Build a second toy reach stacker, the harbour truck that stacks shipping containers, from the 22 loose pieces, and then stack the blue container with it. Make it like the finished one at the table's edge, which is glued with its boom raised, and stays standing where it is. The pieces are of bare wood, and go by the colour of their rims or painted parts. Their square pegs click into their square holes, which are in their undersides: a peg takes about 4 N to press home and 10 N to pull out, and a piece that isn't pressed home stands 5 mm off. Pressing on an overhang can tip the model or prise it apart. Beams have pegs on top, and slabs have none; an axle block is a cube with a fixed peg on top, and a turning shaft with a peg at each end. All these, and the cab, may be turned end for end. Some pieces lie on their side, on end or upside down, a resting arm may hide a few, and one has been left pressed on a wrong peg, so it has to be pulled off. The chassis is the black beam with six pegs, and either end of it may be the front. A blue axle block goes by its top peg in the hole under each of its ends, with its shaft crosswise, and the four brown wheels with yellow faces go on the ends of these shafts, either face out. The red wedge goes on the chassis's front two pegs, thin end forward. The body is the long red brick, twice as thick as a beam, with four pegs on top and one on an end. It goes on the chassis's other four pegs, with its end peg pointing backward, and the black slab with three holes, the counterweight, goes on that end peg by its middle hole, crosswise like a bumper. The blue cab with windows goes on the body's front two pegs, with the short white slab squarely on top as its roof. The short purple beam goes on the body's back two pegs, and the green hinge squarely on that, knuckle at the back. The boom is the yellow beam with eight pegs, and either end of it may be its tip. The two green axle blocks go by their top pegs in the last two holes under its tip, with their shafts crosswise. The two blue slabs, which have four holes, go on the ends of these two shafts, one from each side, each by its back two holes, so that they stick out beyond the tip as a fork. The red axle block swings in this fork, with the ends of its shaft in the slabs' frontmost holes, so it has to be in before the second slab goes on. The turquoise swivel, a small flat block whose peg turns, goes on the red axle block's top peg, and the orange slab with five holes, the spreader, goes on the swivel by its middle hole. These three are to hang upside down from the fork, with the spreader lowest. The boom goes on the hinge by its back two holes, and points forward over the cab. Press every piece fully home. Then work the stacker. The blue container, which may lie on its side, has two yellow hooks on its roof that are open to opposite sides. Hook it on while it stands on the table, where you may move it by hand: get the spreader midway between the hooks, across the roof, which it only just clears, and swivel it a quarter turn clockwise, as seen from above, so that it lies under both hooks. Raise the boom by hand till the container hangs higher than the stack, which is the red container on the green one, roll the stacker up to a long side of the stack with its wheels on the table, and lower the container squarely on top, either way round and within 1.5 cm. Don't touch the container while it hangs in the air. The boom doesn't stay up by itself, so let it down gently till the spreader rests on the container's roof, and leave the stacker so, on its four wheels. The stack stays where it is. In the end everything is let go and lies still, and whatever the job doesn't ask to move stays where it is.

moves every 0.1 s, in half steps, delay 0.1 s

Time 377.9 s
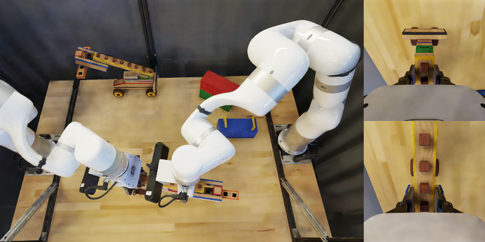C564 R502709287500600499487499401031e583608346 L462709292526596496487500401031e356599326

R501508502 L497514502
R500504500 L497512502
L495512503
L493514504502500503490
